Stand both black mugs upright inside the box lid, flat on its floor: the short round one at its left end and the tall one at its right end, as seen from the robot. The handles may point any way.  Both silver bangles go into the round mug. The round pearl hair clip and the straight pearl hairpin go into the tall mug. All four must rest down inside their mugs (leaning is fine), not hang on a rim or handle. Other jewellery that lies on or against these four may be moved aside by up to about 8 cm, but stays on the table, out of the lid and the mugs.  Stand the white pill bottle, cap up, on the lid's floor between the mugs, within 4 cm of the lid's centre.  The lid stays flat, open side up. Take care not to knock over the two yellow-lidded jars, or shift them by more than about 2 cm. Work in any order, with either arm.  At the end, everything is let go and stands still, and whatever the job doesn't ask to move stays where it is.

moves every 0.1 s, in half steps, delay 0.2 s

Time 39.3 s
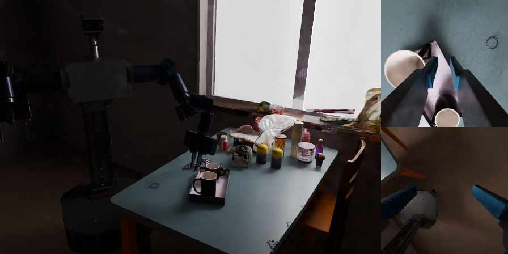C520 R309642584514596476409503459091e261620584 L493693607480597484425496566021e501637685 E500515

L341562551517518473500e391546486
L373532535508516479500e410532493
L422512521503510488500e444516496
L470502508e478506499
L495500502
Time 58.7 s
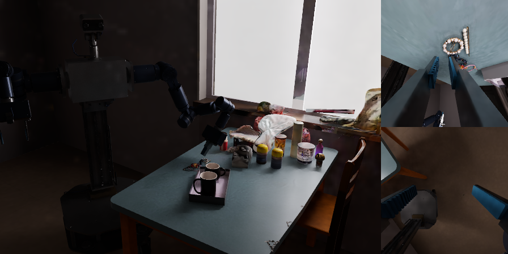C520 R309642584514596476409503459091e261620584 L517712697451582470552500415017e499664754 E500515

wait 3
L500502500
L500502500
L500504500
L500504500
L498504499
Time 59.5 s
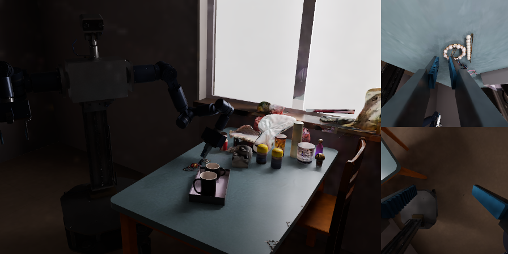C520 R309642584514596476409503459091e261620584 L517714697452582470554501416017e497665755 E500515

L497506501
L499506502
L500504500
L500504500
L500506500
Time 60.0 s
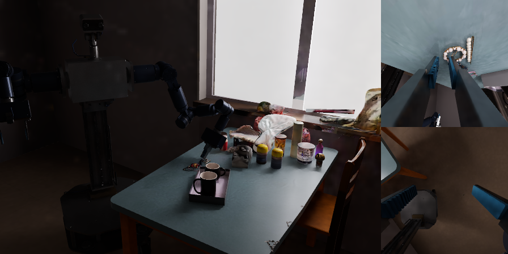C520 R309642584514596476409503459091e261620584 L517715697452582470554501416017e497665755 E500515

L500506500
L499506502
L499504502
L500504500
L498506499
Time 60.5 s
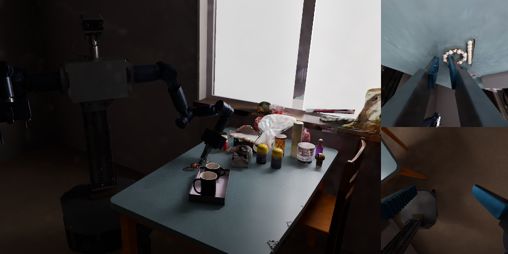C520 R309642584514596476409503459091e261620584 L517716697452582470554501416017e497666755 E500515

L498506499
L500500500
L500500500
L500500500
L499498502
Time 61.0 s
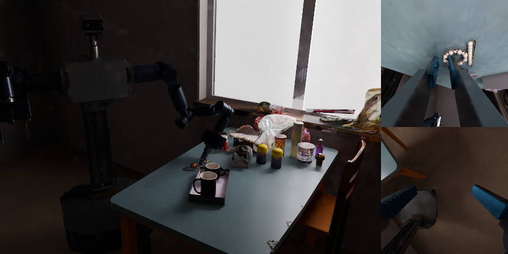C520 R309642584514596476409503459091e261620584 L517717697452582470553500415016e496666755 E500515

L499496502
hold
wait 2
L500500500500500500484
L500500500500500500484
L500500500500500500494
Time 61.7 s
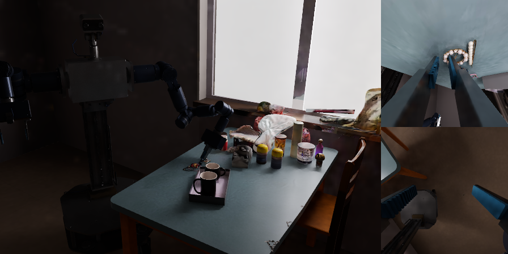C520 R309642584514596476409503459091e261620584 L516717697452582470553500415007e496666755 E500515

L502498501500500500494
L500498500500500500495
L505494509
L511490519
L514488522
L514486522
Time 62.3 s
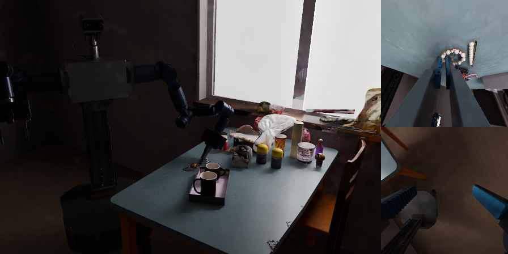C520 R309642584514596476409503459091e261620584 L518715699452582470554501416007e497665756 E500515

L514486522
L516448523
L517408526
L511400485497516492495e557460507
L504406444495532487494e575450491
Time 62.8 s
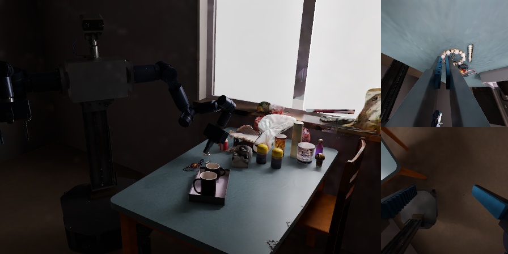C520 R309642584514596476409503459091e261620584 L521705705451582470554501416007e502662758 E500515

L501448461497522492494
L503484488499506497494
hold
hold
hold
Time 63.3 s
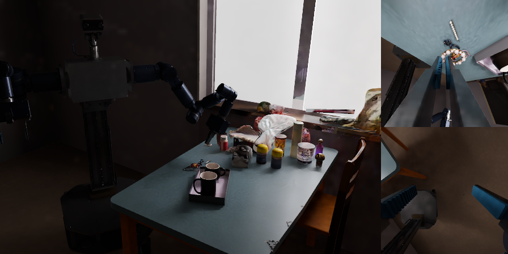C520 R309642584514596476409503460091e260620584 L522692697452584475541496409007e511656756 E500515

hold
L498500495498502499494e499502497
L496504480496506500494e501502487
L493508459490514502494e505502474
L487510437486522502494e509502458
L482510419482528501494e511500443
L479510402478532499494e512498431
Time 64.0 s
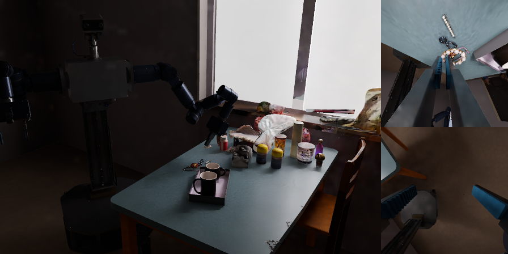C520 R309642584514596476409503460091e260620584 L520694690449582475532491406007e513656750 E500515

L474508391477538498495e514492418
L468504379476546495495e517484406
L465500373474550490495e516474399
L465496371473554483495e513466396
L467492372473558478495e513454391
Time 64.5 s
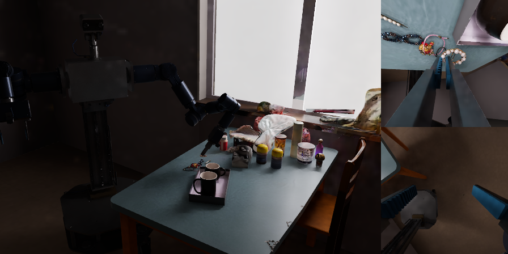C520 R309642584514596476409503459091e261620584 L512697658443580480487467406006e516651726 E500515

L470486375474560475495e510442390
L479480380475562468495e506432392
L489472387477562465495e502422397
L504466393479560459495e497414403
L518458400479558455495e492410414
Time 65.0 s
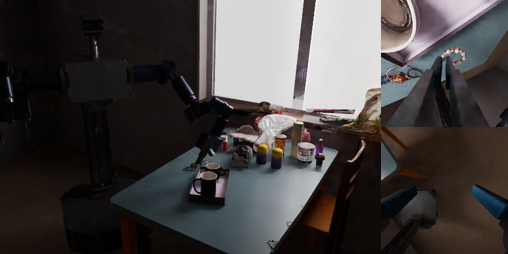C520 R309642584514596476409503459091e261620584 L506694630455589490435460435006e518637702 E500515

L530450408482558454495e486408425
L542442416484552453495e483408432
L546434425488546455495e482412445
L550432435492540456496e479420455
L549432443492534461496e480430467
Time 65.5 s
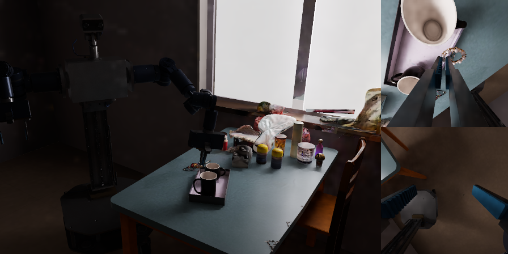C520 R309642584514596476409503460091e260620584 L514681606491599490402489484006e515616683 E500515

L543440456493526468496e484444477
L532454469496518476496e486458482
L519472482500510487496e490474489
L508488493500504496496e494488495
L501496498
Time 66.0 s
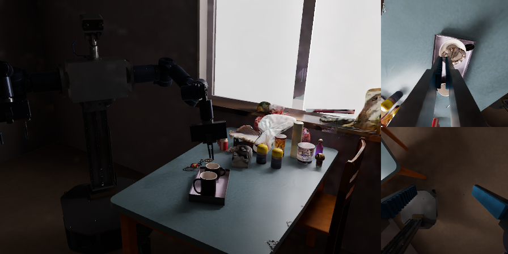C520 R309642584514596476409503460091e260620584 L524668596514598486401515505005e511602676 E500515

hold
hold
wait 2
L500546496e495522497
L495650491e481574498
L488728501e471610502
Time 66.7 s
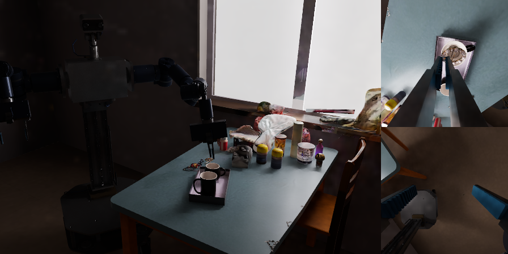C520 R309642584514596476409503460091e260620584 L524676595514598484401515505005e509607676 E500515

L482692514e473592505
L488588512e489542506
L496518503
hold
hold
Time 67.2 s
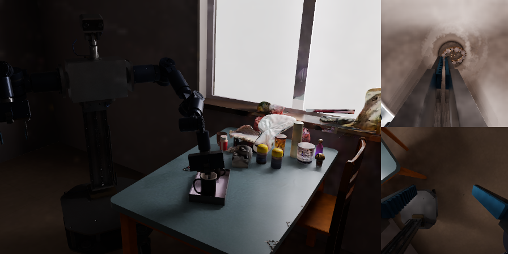C520 R309642584514596476409503460091e260620584 L522706596514598485401515506005e506620676 E500515

hold
L500498500500500500514
L500498500500500500513
L495458506
L488418512e522504519
L491406515e519502516
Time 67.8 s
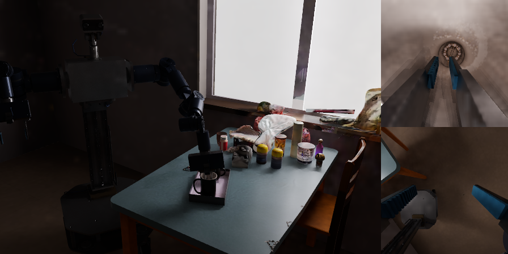C520 R309642584514596476409503460091e260620584 L520700597514598485401516507018e507618677 E500515

L488408516
L497406540514508498500
L503408565527518495500
L504406572531520495500e494456484
L505406571533520495500e485458480
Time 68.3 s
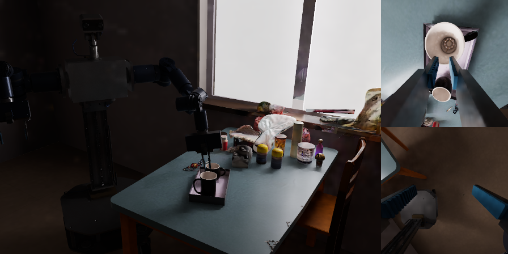C520 R309642584514596476409503460091e260620584 L519678605515599494402516514018e510613678 E500515

L501408569531520495500
L500406571531520495500
L501444540519510498500
L500484509
hold
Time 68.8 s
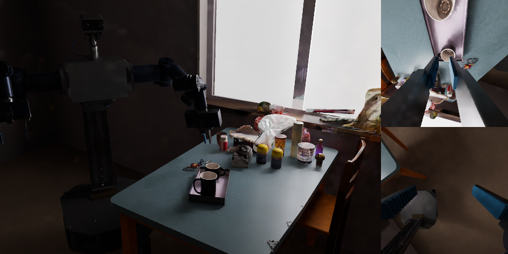C520 R309642584514596476409503460091e260620584 L520656622520597517407514533018e509603675 E500515

hold
hold
L504510506501502498500e505510504
L510538527506504496500e514534513
L518576557513506495500e524564529
L521606587520508494500e532590546
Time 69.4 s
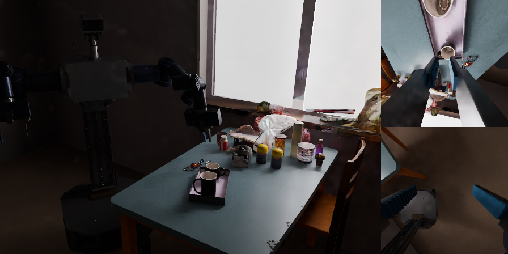C520 R309642584514596476409503460091e260620584 L520662626521596519408513536018e511609679 E500515

L521624616525510494500e535604563
L516630637527514495500e534610580
L507624651529516496500e529606590
L499608658528516497500e523594597
L493588653527516499500e519576597
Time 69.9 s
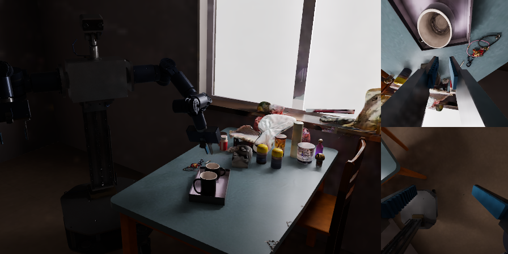C520 R309642584514596476408503460091e260620584 L524691654529589535413509548018e518629692 E500515

L490566636522514499500e512558587
L491544606517512501500e509540570
L494522565510508502500e507522543
L496508527e502508519
L500500504
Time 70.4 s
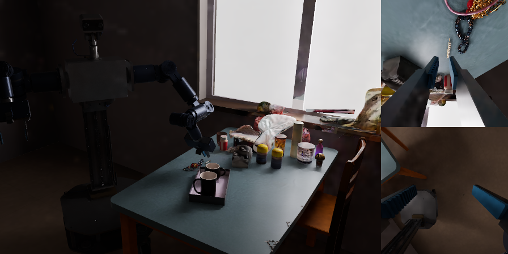C520 R309642584514596476409503460091e260620584 L522706685533582546419500558018e521644711 E500515

hold
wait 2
L500518500e496506503
L499550502e490514507
L500556504e490514507
L499528502e496508505
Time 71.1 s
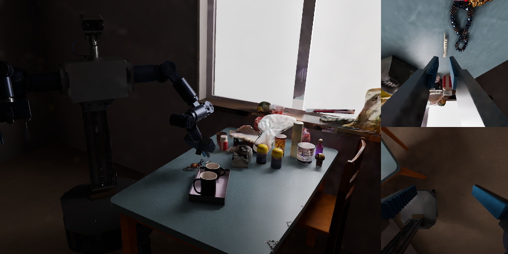C520 R309642584514596476409503459091e261620584 L522710686533582546419500558018e521645714 E500515

L500506500
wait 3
L500502500
L500504500
hold
L500504500e489514506
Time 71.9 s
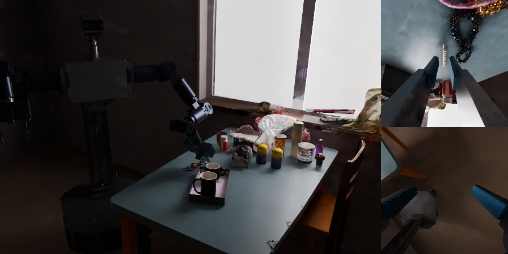C520 R309642584514596476409503459091e261620584 L522715686533582546419500558018e520647715 E500515

L500504500e486518507
L499506502
L500506500
L500504500
L500504500
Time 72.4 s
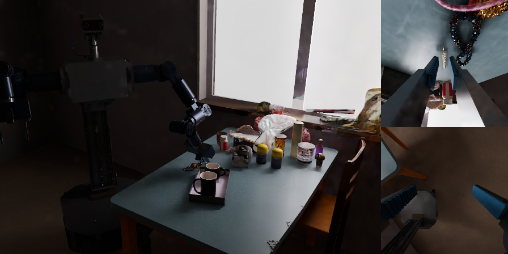C520 R309642584514596476409503459091e261620584 L522716686534582546419500558018e518649715 E500515

L500504500
L500504500
L500506500e489510504
L500504500e489512504
L500500500
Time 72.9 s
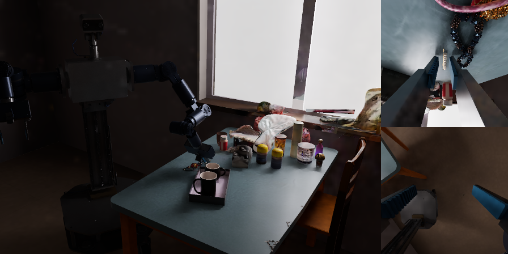C520 R309642584514596476409503459091e261620584 L522717686534582547419500559018e518650715 E500515

L500500500
hold
hold
L500500500500500500483
L500500500500500500483
hold
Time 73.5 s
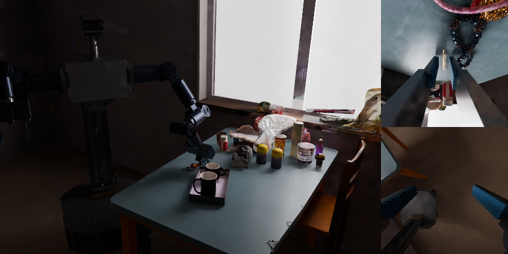C520 R309642584514596476409503459091e261620584 L522717686533582546419500559005e517650715 E500515

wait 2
L500452500
L500402500
L501396470487488500496
L500408438475476502496
L499408427472472502496e529436458
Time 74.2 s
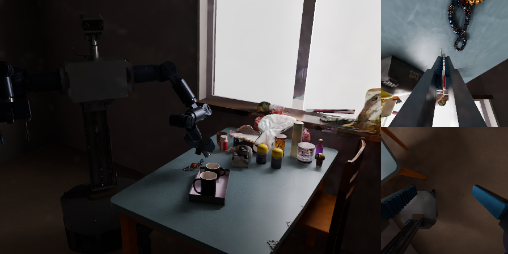C520 R309642584514596476409503459091e261620584 L523702684532584545417502555005e519646713 E500515

L496408428474474503496e534424456
L500446458484486501496
L500484487
hold
hold
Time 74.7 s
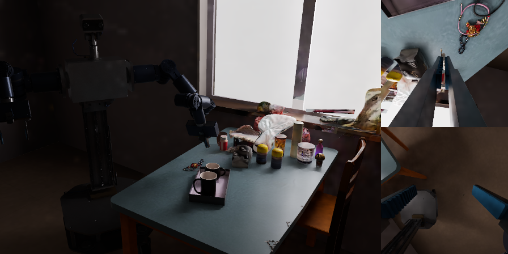C520 R309642584514596476409503459091e261620584 L522685671524591534408509539005e523636705 E500515

hold
L501500485496496500496e496500494
L498498439480486500496e485502480
L496492386462472500496e470506460
L496480344451462501496e456506444
L498468320444454502496e443502433
L501456315442448506496e432498428
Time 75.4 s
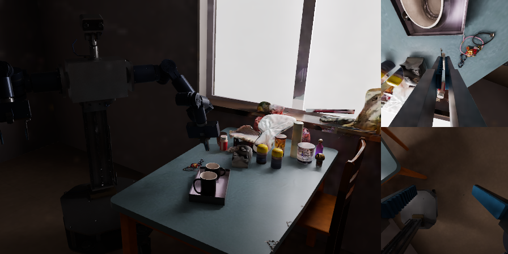C520 R309642584514596476409503459091e261620584 L522684650519597516403516518005e517637699 E500515

L501452324446448508496e424494427
L498456344454452509496e422488430
L492462370463460509496e424484440
L488472399472468509496e431482450
L487482430481478507496e446484464
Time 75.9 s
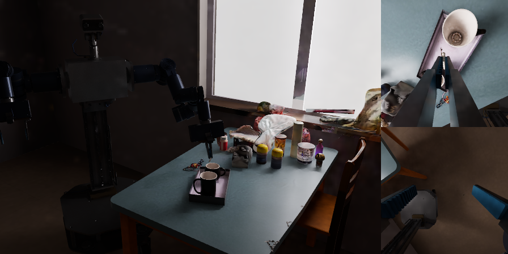C520 R309642584514596476409503459091e261620584 L522674607515596478406507468005e500636682 E500515

L488490459491488505496e468488478
L494496484496496503496e486494491
hold
hold
hold
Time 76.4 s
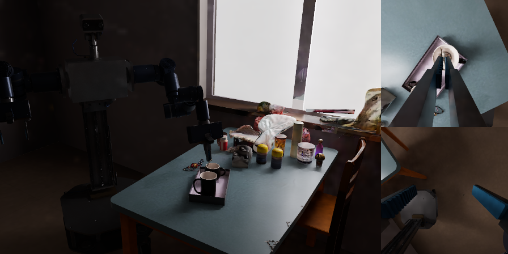C520 R309642584514596476409503459091e261620584 L520671597514595471410500457005e491634676 E500515

hold
L500516496e498506504
L502560490e495522511
L502608486e491538520
L501632489e491544524
L497624496e491540524
L497584501e492528516
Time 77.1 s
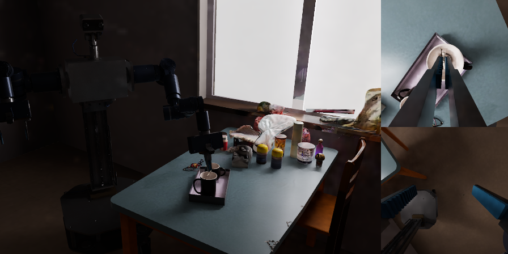C520 R309642584514596476409503459091e261620584 L520693594514595470410500457005e489639679 E500515

L499534502e497512507
L499506502
hold
hold
hold
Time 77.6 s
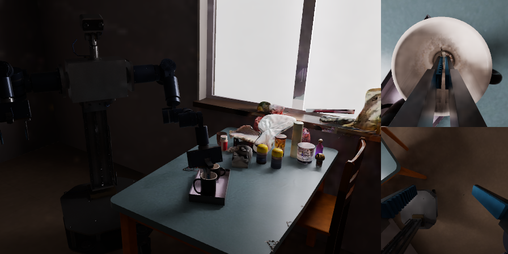C520 R309642584514596476409503459091e261620584 L520701594513595471410500457005e488643681 E500515

L500500500500500500514
L498498499500500500509
L494468508
L492438518
L490428522
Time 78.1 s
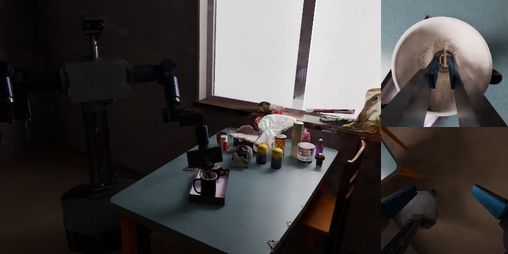C520 R309642584514596476409503459091e261620584 L519699595514595471410500457014e488643681 E500515

L489426524
L494458513
L498490504
hold
hold
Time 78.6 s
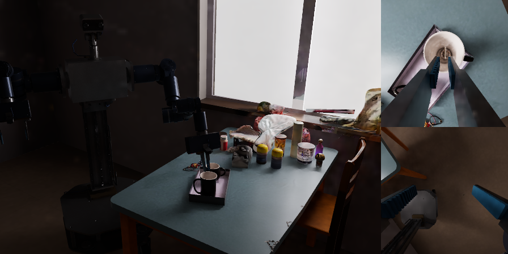C520 R309642584514596476409503459091e261620584 L518685599514595471410500457014e488642681 E500515

L507460528500484500540
L515422558501466498540
L511448538501478498537
L502486510500496500516
hold
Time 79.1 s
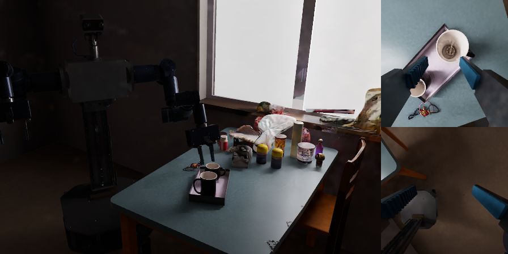C520 R309642584514596476409503459091e261620584 L520675606519594473417501444066e487642680 E500515

hold
hold
L513504515500492500500e501506507
L551512555499470502500e506520520
L599524615503442504500e513534537
L629536677505416504500e518546555
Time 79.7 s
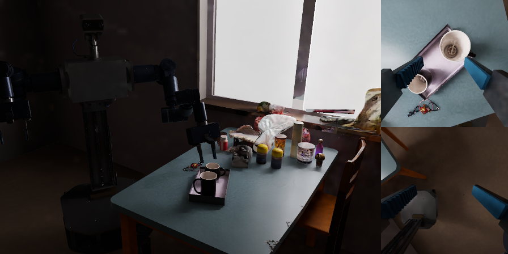C520 R309642584514596476409503460091e260620584 L524677611520595474422500437068e488645683 E500515

L638538734505394504500e518554570
L624532784506380501500e518556581
L591520813507374494500e515552586
L549506818509372491500e512546587
L507492794508380488500e511536582
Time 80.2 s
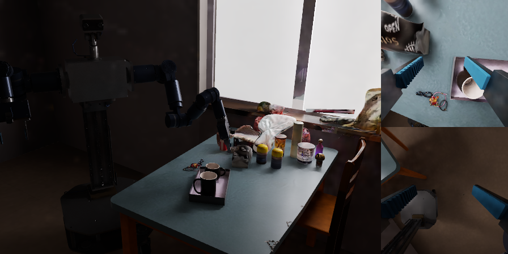C520 R309642584514596476408503460091e260620584 L555684675530595505511502401068e492657699 E500515

L478484748506398487500e507528571
L465482684504420486500e504520557
L473486606502452490500e502510534
L489494539502484496500e501502512
L497498507
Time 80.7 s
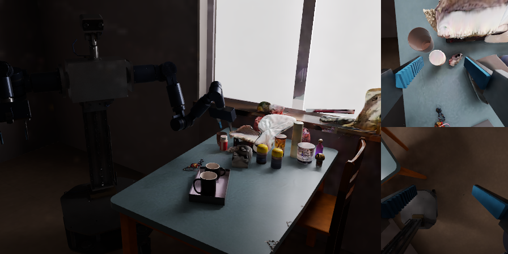C520 R309642584514596476409503459091e260620584 L552681733523591533582500443068e493664716 E500515

hold
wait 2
L503512499e493504501
L507548499e469516510
L507588499e442528519
L499612502e427530523
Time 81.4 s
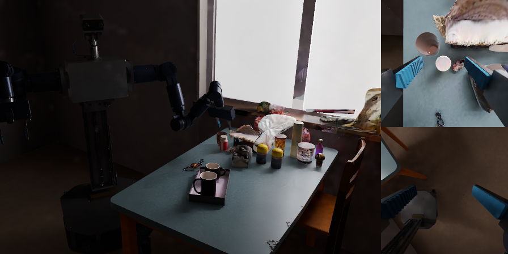C520 R309642584514596476409503459091e261620584 L552685734524591534583499444068e490666718 E500515

L490608502e430526522
L488574503e453516515
L493530501e481506507
L498506499
hold
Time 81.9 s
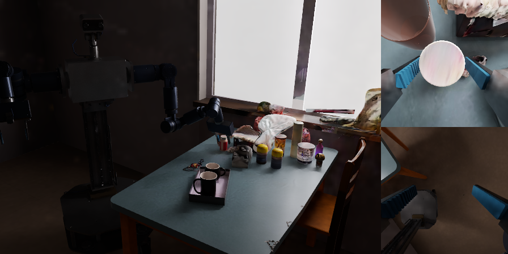C520 R309642584514596476409503459091e261620584 L551706734524591534582500443068e477671722 E500515

hold
hold
L500498500500500500469
L502498501500500500469
L500500500499500502486
L500500500500500500492
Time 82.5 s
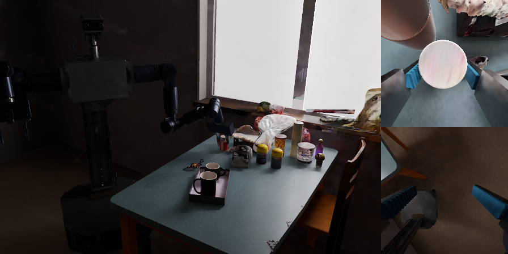C520 R309642584514596476409503459091e261620584 L551706734524591534582500443046e477671722 E500515

L500500500500500500492
L500500500500500500492
L500450500
L500404500
L503386499
L502386501e569458448
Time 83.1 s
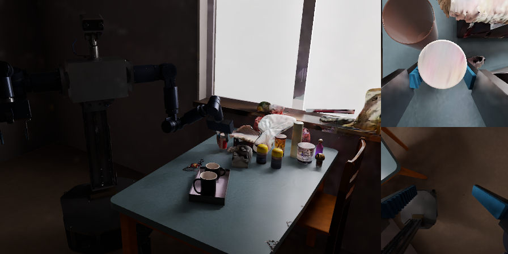C520 R309642584514596476409503459091e261620584 L551697734523591534582501443046e482669719 E500515

L503386499500516500490e567454452
L502386496498530499490
L503434499498518499490
L501482498e504486478
Le495496491
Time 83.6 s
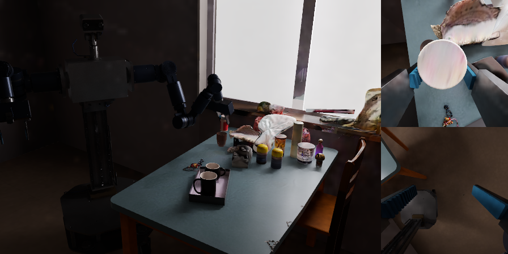C520 R309642584514596476409503459091e261620584 L552670733528591530573500432046e496660710 E500515

hold
hold
L506500492500508500490e498500499
L523502465502528501490e498498495
L541504426503552504490e498496490
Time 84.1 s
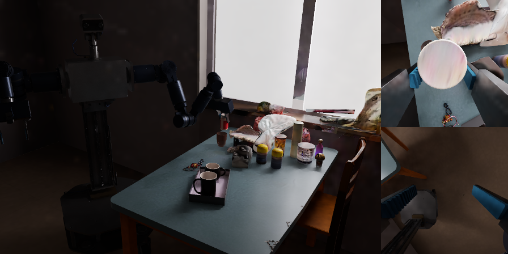C520 R309642584514596476409503459091e261620584 L552670732528591529570501429046e496658707 E500515

L551508387504574506490e501492485
L548512350504592506490e499490479
L538514317504608506490e498488477
L515516290504616506490e499486473
L485518274502620505490e498484472
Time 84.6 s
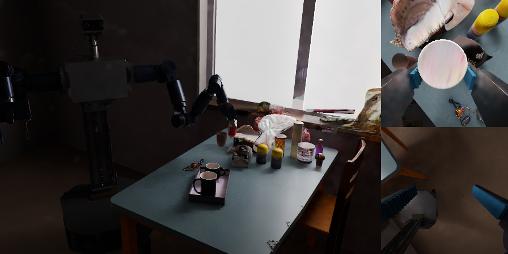C520 R309642584514596476409503459091e261620584 L563673695537593504495507400046e496656703 E500515

L451518271500622504490e498484472
L418516280496620505490e496484471
L392514301494612504490e495484473
L380510328492600503490e494486475
L380508362491586505490e495486478
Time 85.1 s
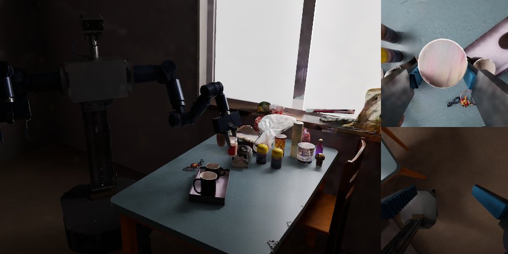C520 R309642584514596476409503459091e261620584 L548678642520594472413504451046e495653697 E500515

L393504394491570505490e496488480
L415502427492550503490e495492487
L448500460495528502490e497496492
L480500486497510501490e499498497
L497498496
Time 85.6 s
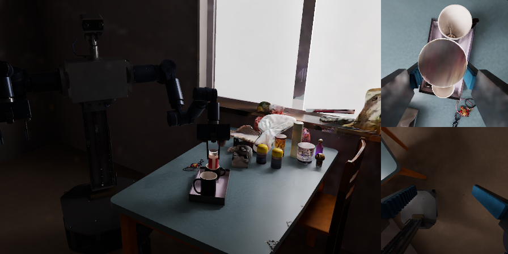C520 R309642584514596476409503459091e261620584 L524680617497592460400500507046e494651693 E500515

hold
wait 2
L502530496e496510509
L503600495e484536534
L500654500e475554553
L498632508e477542544
